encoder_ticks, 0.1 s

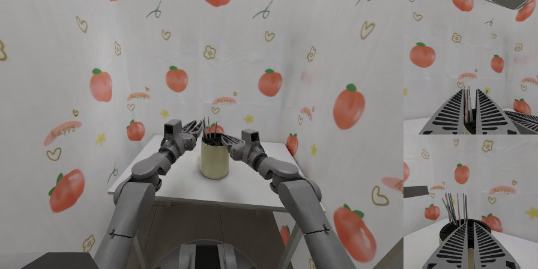R joints -86 -7 -4 -116 6 -30 17, 432 -87 229, 91 40 -10, 40 -92 0, 10. L joints 87 1 8 -118 -7 21 -14, 420 39 306, 90 -42 9, -42 -90 7, 24. Base. Camera -241 25 594, 89 -1 -46, 0 -100 0
1074,1970,1997,726,2113,1711,2238,10,3034,2063,2138,708,1973,2289,1885,24,0,0,2048

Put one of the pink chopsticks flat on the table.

1074,1970,1997,726,2113,1711,2238,9,3034,2063,2138,708,1973,2289,1885,24,10,1,2048
